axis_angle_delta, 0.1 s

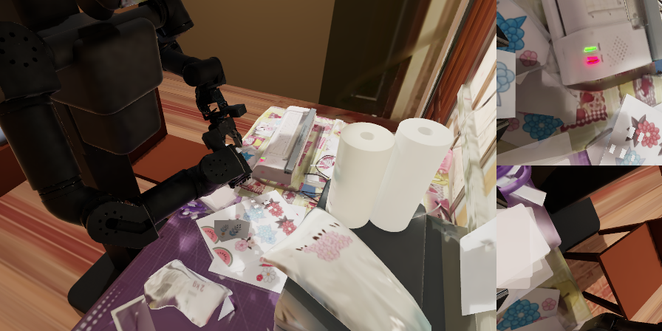R 192 99 69, -51 28 -81, 48 88 0, 75. L 161 269 75, 44 -8 -89, -19 -98 -1, 69. Camera 597 -502 754, -33 69 -65, 90 43 -1

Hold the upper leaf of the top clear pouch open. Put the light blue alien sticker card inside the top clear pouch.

right position: 1.2 -0.7 0.8; rotation: 0.47 0.88 -0.09 11.7; gripper: 6.9
left position: 0.4 -4.1 0.2; rotation: -0.09 -0.03 -0.99 5.4; gripper: 6.2
